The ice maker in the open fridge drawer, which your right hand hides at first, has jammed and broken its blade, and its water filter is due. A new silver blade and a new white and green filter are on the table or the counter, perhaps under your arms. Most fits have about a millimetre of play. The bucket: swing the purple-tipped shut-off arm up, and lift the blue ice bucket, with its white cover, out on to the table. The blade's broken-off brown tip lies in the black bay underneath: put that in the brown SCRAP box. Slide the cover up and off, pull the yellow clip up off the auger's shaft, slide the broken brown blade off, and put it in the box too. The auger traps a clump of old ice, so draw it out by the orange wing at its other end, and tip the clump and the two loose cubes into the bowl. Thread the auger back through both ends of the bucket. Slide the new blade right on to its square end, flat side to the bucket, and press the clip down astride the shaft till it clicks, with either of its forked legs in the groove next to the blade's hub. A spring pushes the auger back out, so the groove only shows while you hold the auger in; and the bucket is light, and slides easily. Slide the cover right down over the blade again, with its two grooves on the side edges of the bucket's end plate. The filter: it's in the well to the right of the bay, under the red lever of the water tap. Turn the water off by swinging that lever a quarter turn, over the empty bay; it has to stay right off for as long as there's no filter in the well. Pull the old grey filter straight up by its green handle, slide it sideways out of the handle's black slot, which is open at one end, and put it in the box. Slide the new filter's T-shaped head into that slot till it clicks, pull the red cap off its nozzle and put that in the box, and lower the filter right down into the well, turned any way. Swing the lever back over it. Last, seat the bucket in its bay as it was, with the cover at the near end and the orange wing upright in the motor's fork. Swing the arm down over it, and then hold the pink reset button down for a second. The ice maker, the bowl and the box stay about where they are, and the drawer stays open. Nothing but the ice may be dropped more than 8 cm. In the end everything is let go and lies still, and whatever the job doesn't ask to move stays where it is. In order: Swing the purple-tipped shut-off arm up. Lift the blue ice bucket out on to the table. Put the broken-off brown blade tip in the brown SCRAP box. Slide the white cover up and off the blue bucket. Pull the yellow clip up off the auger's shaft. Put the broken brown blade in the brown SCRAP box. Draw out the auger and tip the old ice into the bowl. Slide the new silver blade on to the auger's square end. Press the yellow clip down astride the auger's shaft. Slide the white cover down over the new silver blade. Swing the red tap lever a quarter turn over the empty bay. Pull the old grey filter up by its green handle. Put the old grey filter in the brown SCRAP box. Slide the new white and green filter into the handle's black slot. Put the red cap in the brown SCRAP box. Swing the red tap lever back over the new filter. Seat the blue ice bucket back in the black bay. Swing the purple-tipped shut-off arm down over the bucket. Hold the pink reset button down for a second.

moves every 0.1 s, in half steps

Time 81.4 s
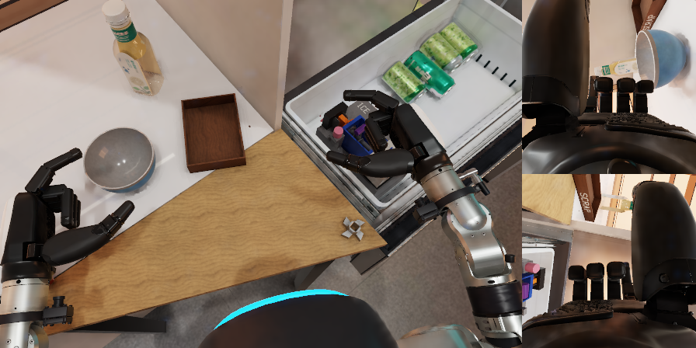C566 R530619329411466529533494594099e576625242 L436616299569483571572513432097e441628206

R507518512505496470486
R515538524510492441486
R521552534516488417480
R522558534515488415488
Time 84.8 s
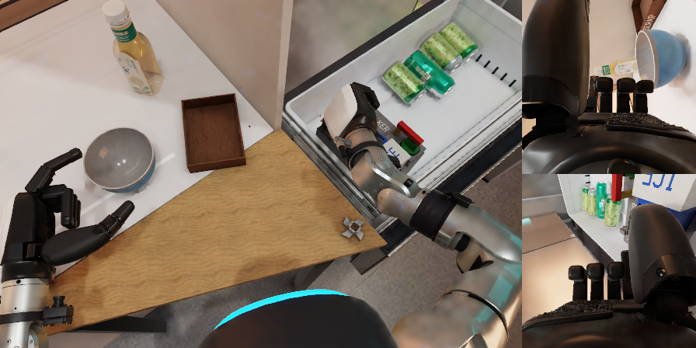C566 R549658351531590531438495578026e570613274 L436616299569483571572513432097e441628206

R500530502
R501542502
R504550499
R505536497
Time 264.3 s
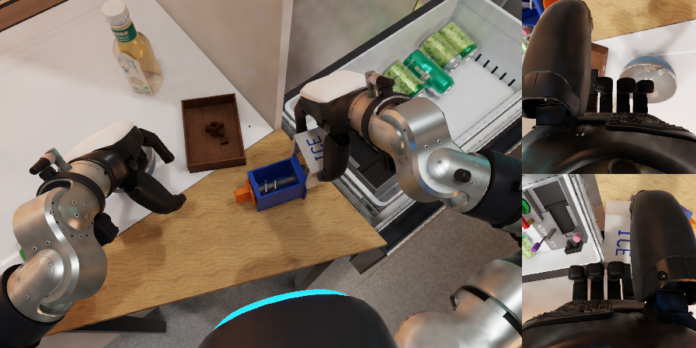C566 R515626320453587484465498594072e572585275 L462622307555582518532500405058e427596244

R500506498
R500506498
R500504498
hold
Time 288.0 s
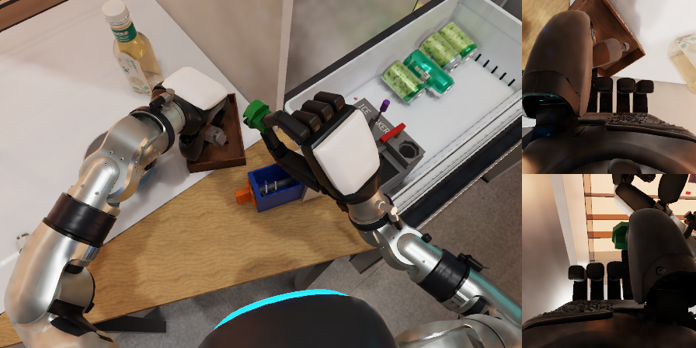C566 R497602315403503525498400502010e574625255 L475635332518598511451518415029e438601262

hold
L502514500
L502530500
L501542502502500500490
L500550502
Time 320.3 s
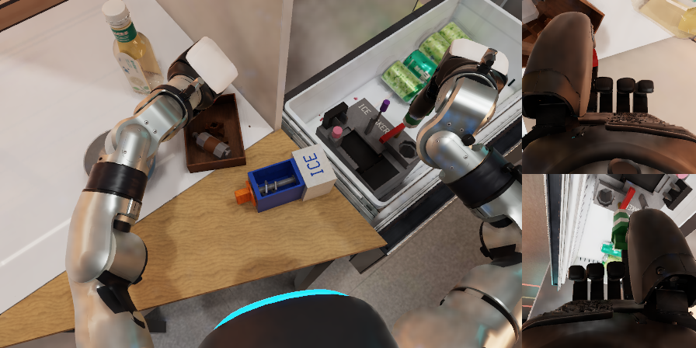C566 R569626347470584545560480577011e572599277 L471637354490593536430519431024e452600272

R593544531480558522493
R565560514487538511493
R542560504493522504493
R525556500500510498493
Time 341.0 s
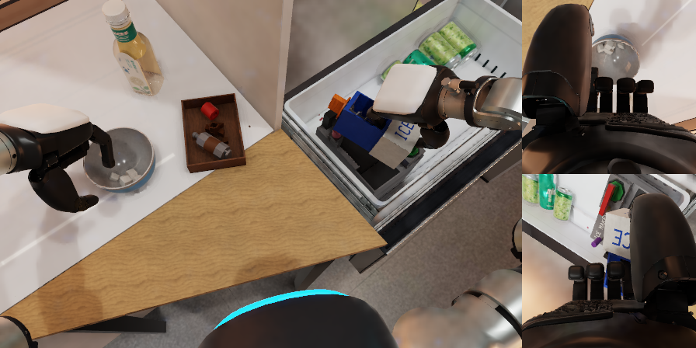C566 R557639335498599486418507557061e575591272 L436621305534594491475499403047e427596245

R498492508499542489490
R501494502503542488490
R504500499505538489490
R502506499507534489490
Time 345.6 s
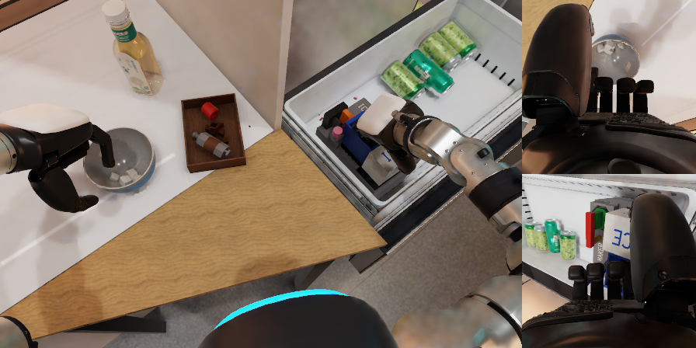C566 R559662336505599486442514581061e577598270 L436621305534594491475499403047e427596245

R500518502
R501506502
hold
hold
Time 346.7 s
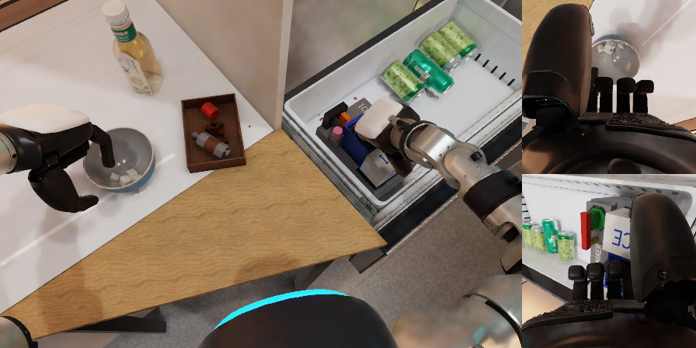C566 R559665336505599487442514580061e576600271 L436621305534594491475499403047e427596245

R498514500
R500514500
R500514500
R500508500
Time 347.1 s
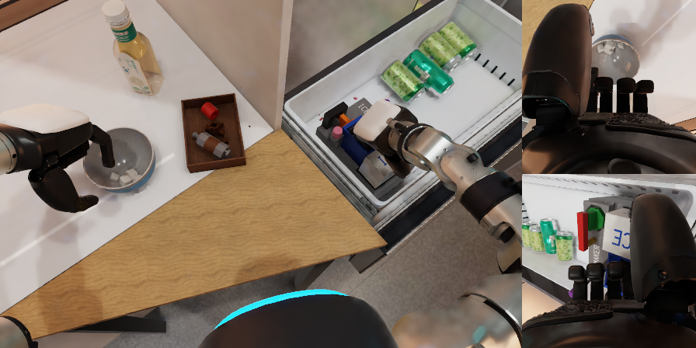C566 R559667336505599487442514580061e576601271 L436621305534594491475499403047e427596245

R500506500
hold
hold
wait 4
R500502498
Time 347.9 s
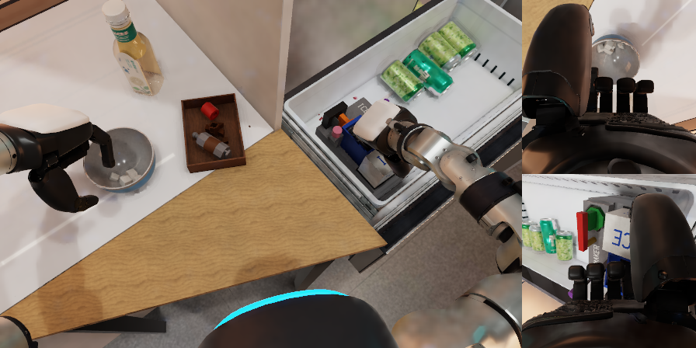C566 R558667337504599487442513580061e576601271 L436621305534594491475499403047e427596245

R501502496
R501502496
R500502498
R500500500
R500500500500500500520
R500500500500500500520
R500500500500500500510
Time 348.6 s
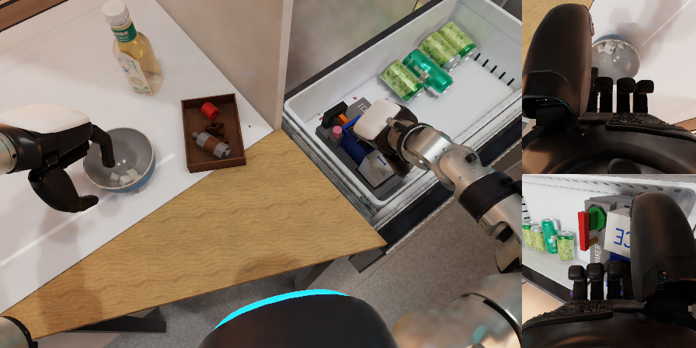C566 R559667337504599488443513581066e576601271 L436621305534594491475499403047e427596245

R499502496498498500505
R497502495498498500505
R497502495498498500505
R497476495498498501505
R499450496498498501505
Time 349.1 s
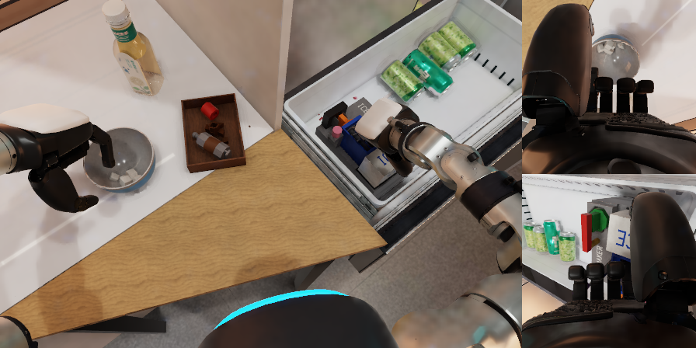C566 R560665337506599487443514581067e576601271 L436621305534594491475499403047e427596245

R494430499500500502505
R491428502
R486430534505502495460
R482430564512504486460
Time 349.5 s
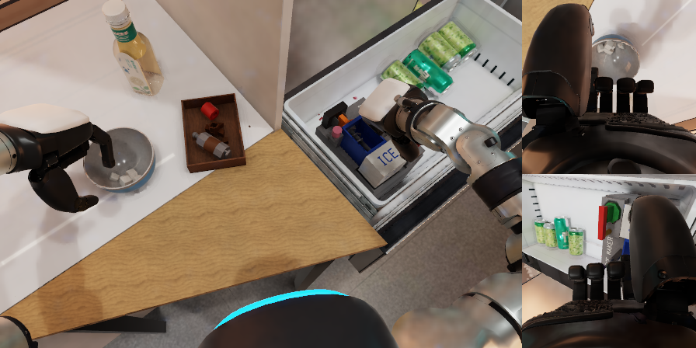C566 R557652341506599490443512581042e575597272 L436621305534594491475499403048e427596245

R505442588523506483460
R539458592530510480472
R552490591531508485483
R545510593530506487500
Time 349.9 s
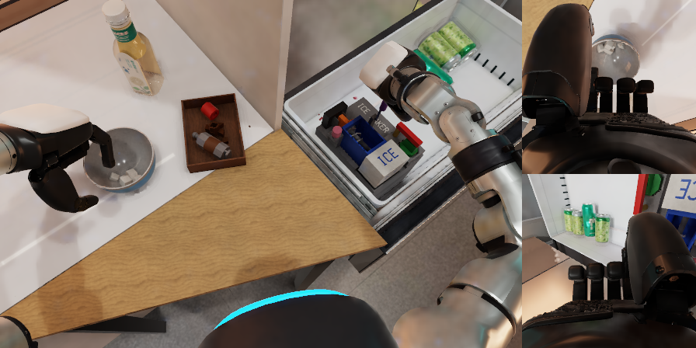C566 R561647357515599506447503585000e570598279 L436621305534594491475499403048e427596245

R530512561518504492500
R520504528510502494500
R508494508
R497494505
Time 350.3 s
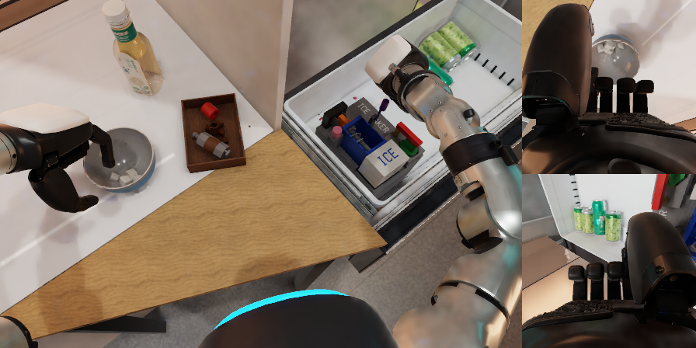C566 R565648363517598511449499586000e567600281 L436621305534594491475499403048e427596245

R498496501
R498496501
R495496503
R498498501
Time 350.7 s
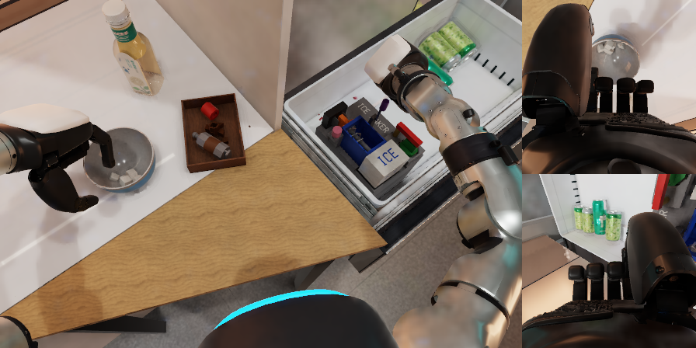C566 R565648363518598512448499586000e567600281 L436621305534594491475499403048e427596245

hold
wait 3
R500490500
R498482500
R498486500
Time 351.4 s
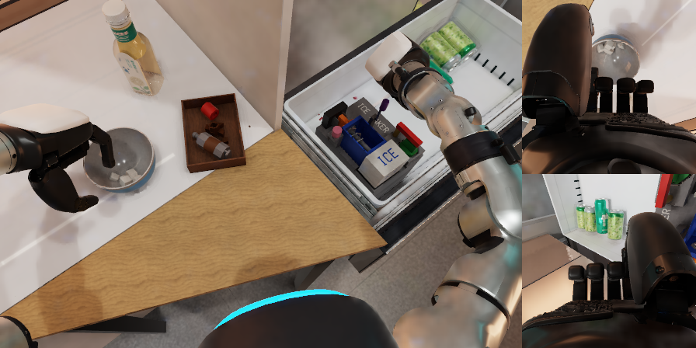C566 R565646363519597512448499586000e567600281 L436621305534594491475499403048e427596245

R496494499
hold
hold
hold
hold
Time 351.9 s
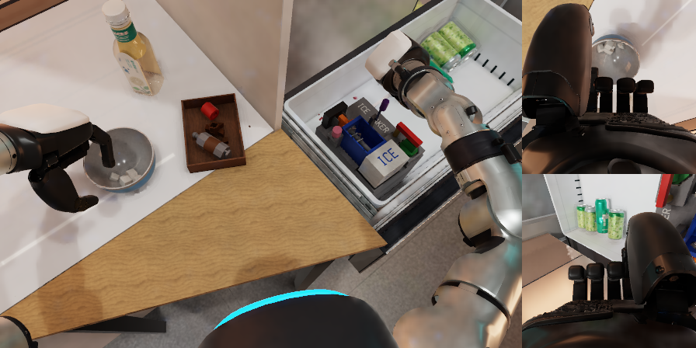C566 R564645363519597512448499585000e567600281 L436621305534594491475499403048e427596245

R498522500
R496544499
R494552499
R497550497
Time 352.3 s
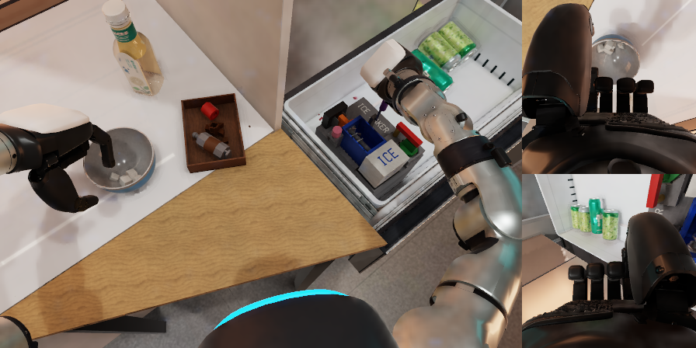C566 R563652363517598512448499585000e566602281 L436621305534594491475499403048e427596245

R488532489
R474514481
R465502475
R459500475
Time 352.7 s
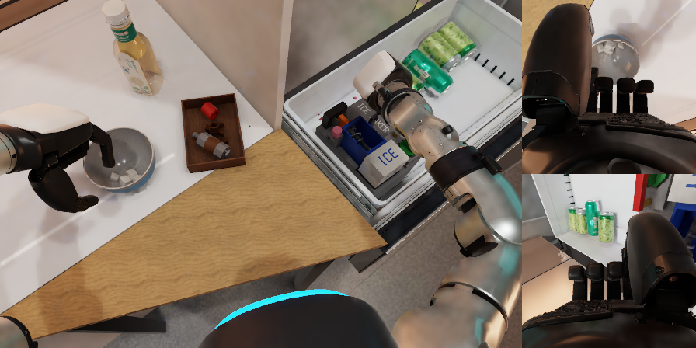C566 R560655359519598511448500586000e568604280 L436621305534594491475499403048e427596245

R457504475
R458508477
R462514480
R464518481
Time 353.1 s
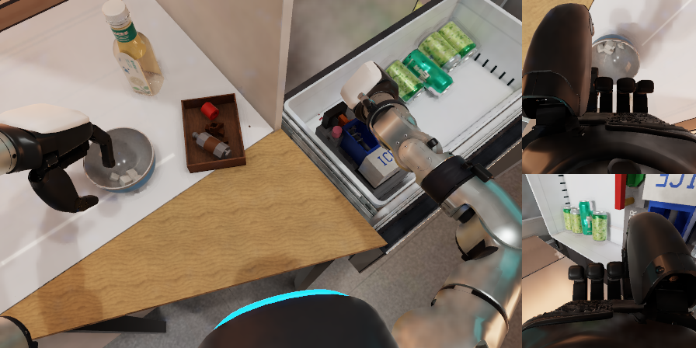C566 R554657355518598511449500586000e568606279 L436621305534594491475499403048e427596245

R467526484
R470530487
R478532490
R483530492
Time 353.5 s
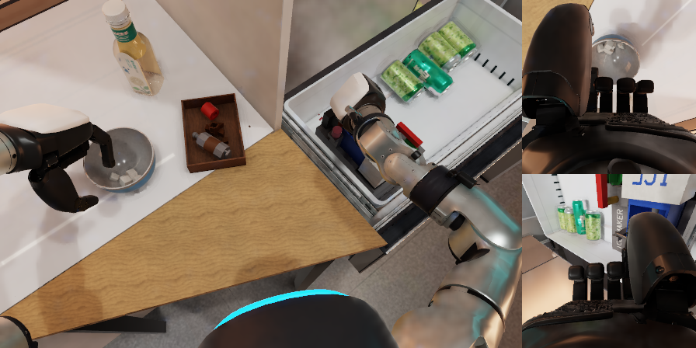C566 R550662353517598511449499586000e567609278 L436621305534594491475499403048e427596245

R489518495
R495510497
R496504499
R496504499
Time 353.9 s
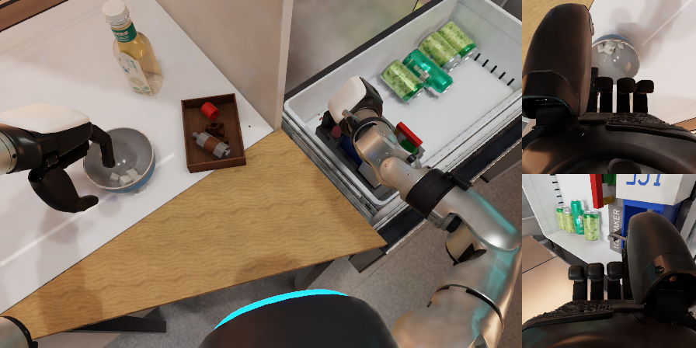C566 R549663352517598512449499586000e567610278 L436621305534594491475499403048e427596245

R496504499
R496504499
R497504497
R497504497
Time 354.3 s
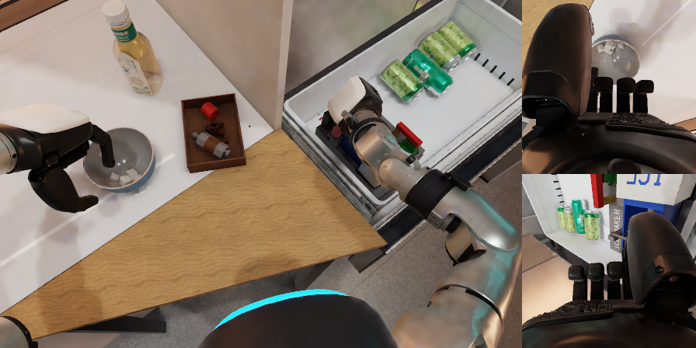C566 R549663352518598513449498586000e567611278 L436621305534594491475499403048e427596245

R499504498
R499504498
R499504498
R497476497498496501500
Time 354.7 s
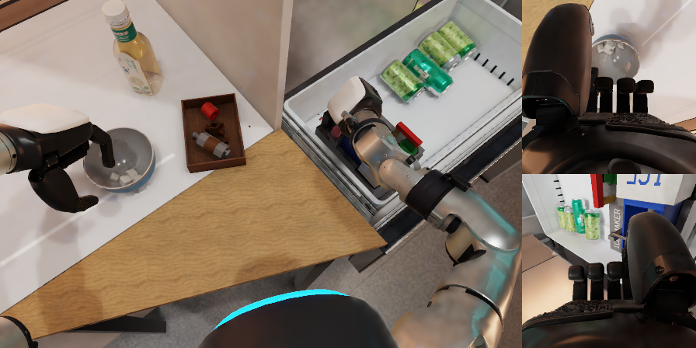C566 R549663352518598513448498585000e567611278 L436621305534594491475499403048e427596245

R495450497
R449462500494488509500
R405484508492482515500
R424500506493486513500
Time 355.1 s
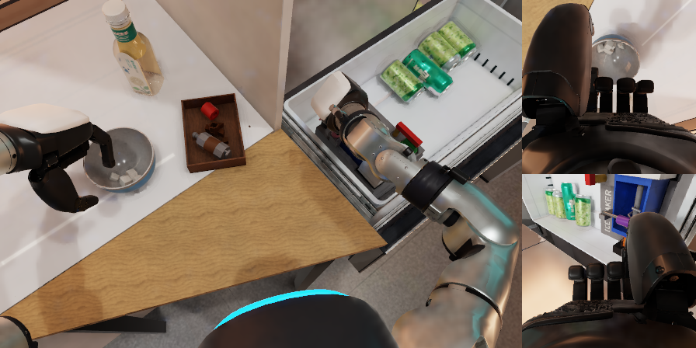C566 R538659352512599510440499580000e565609280 L436621305534594491475499403048e427596245

R475500502497496503500
R505494503
R505492503
R505492503
R505490505
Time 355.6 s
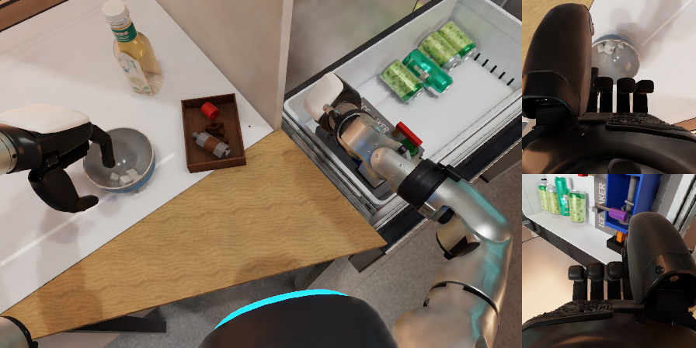C566 R536660352511599509439500579000e564609281 L436621305534594491475499403048e427596245

R505492505
R503492505
R503494505
R503494503
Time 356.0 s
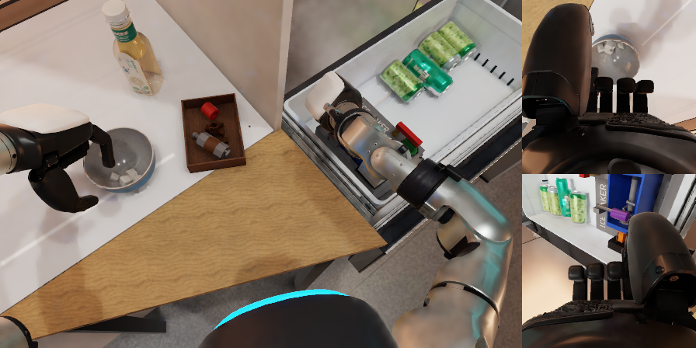C566 R536659352511599509440500580000e564609281 L436621305534594491475499403048e427596245

R501496502
hold
hold
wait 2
R500512500
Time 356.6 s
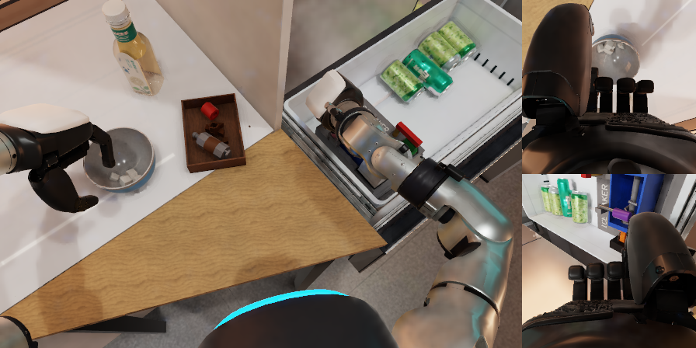C566 R537659352511599510440499580000e564609281 L436621305534594491475499403048e427596245

R500520502
R501528502
R504536499
R505534497
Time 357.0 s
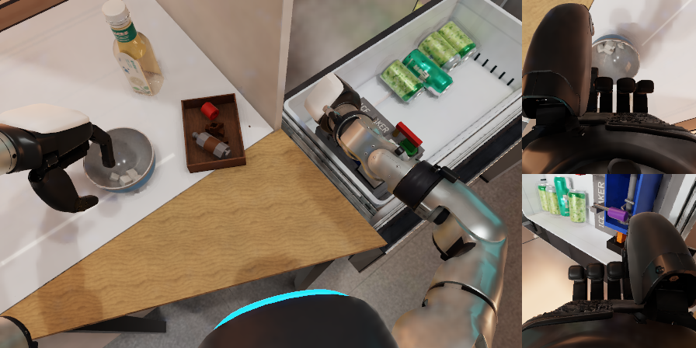C566 R536662353511599510440498580000e563611281 L436621305534594491475499403048e427596245

R505528497
R503524495
R504524493
R502524490
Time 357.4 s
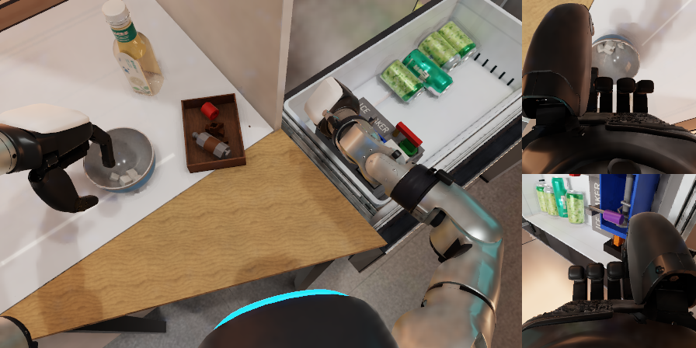C566 R537665353511599511440498580000e563612281 L436621305534594491475499403048e427596245

R502524490
R502522490
R502518490
R502516490
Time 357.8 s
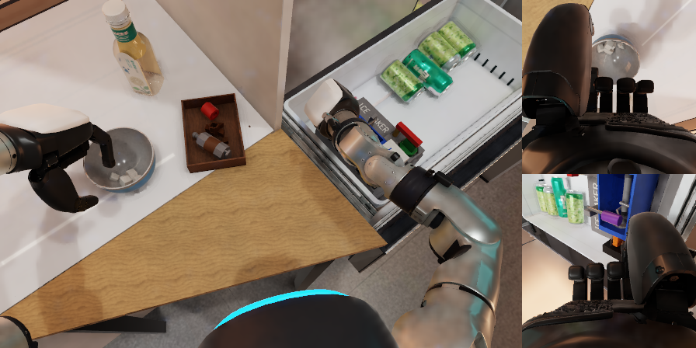C566 R537666353510599512440497580000e563613280 L436621305534594491475499403048e427596245

R502516490
R502516490
R502516490
R502516490
R502516490
R502514490
R505514489
R505514489
R502514490
R503514488
R505514489
R504514491
R502514490
R505514489
R505514489
R505514489
R504514491
R505488489
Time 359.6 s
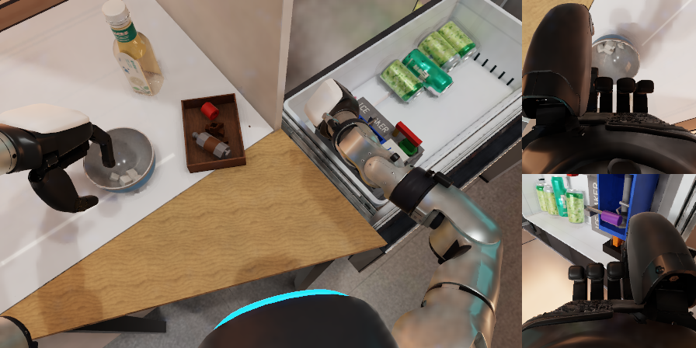C566 R537665353511599512440497580000e563612280 L436621305534594491475499403048e427596245

R505460489
R505442489496506501514
R503430495501510504508
R526442494514532512529
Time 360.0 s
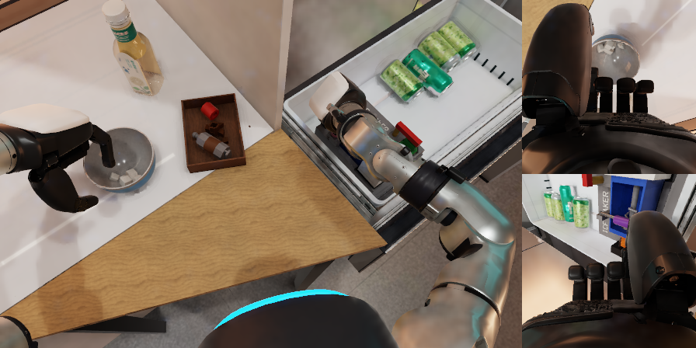C566 R539658351512599509444499583008e565610280 L436621305534594491475499403048e427596245

R552456490520554517528
R579462489525570525540
R595456490528574529533
R610456490525568531540
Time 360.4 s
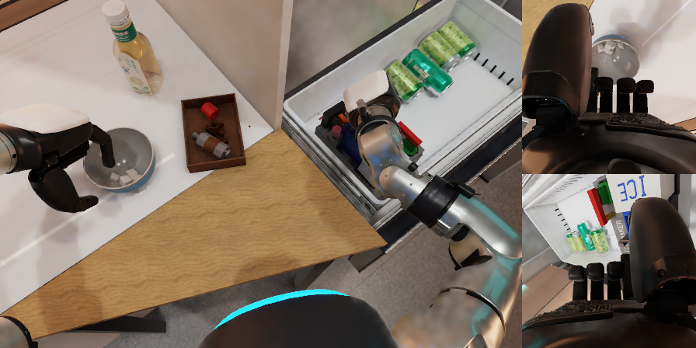C566 R553654348504599516481485597054e569611275 L436621305534594491475499403048e427596245

R618454490523560532534
R622452489517548531528
R618456488513538530516
R617454492510526525509
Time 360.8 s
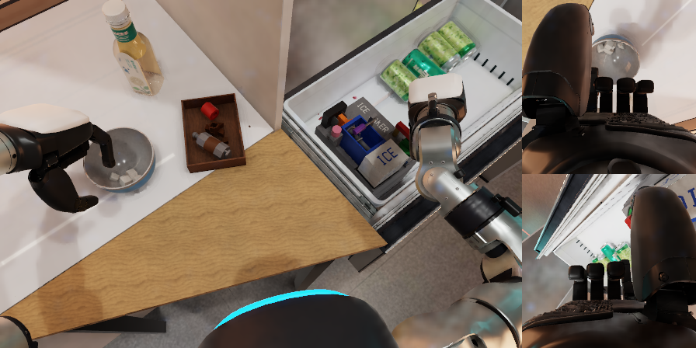C566 R576649344494597523512478597084e577608268 L436621305534594491475499403048e427596245

R619454492509520521505
R618452490506512516505
R616448487505506514505
R573458495504502509500
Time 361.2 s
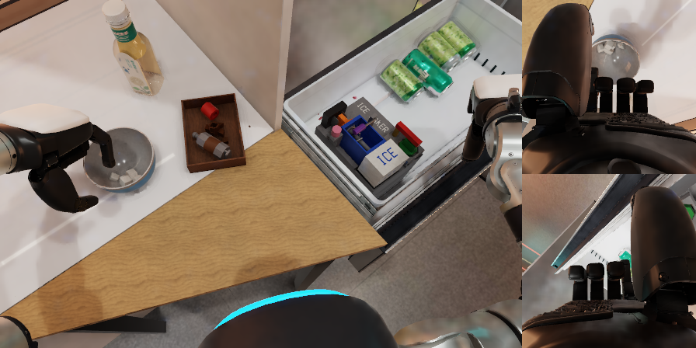C566 R597644341488596524523479595084e582601261 L436621305534594491475499403048e427596245

R528470505504500507500
R502486507
R503490503
R504492499
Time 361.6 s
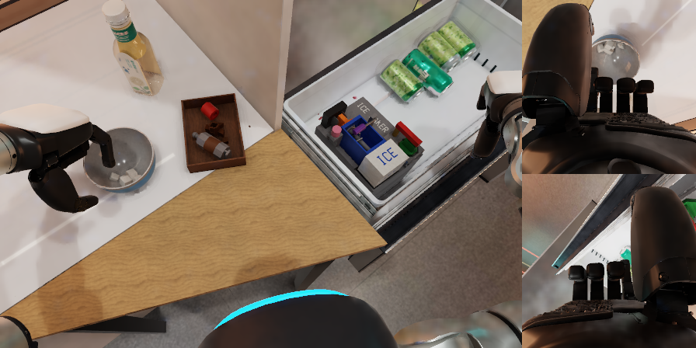C566 R598642341486596525523478595084e582600260 L436621305534594491475499403048e427596245

R504492501
R504494501
R504496501
hold
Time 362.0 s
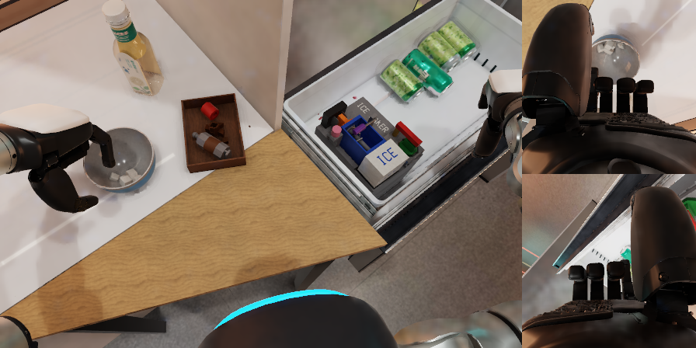C566 R598641341486596525523478595084e582600260 L436621305534594491475499403048e427596245

hold
hold
hold
hold
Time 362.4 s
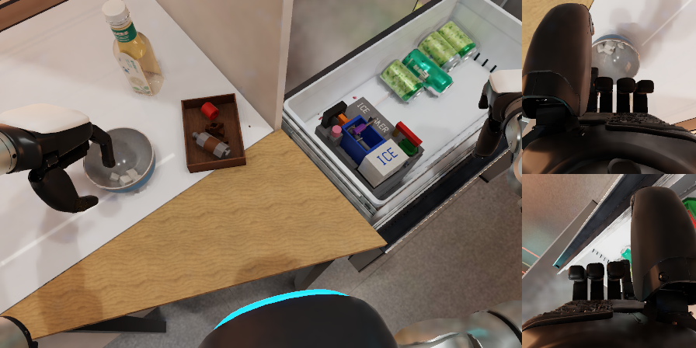C566 R598641341486596525523478595084e582600260 L436621305534594491475499403048e427596245

hold
hold
hold
hold
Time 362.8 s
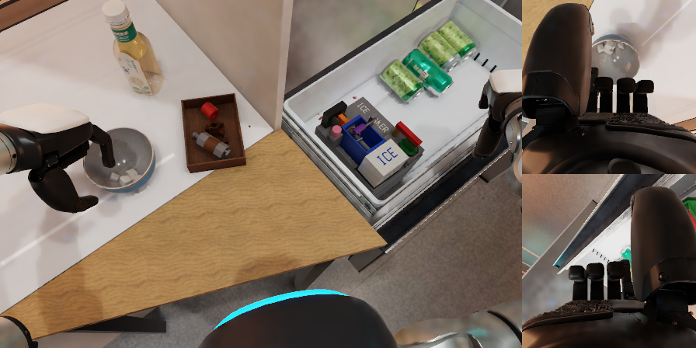C566 R599641341486596525523478595084e582600260 L436621305534594491475499403048e427596245

hold
hold
hold
hold
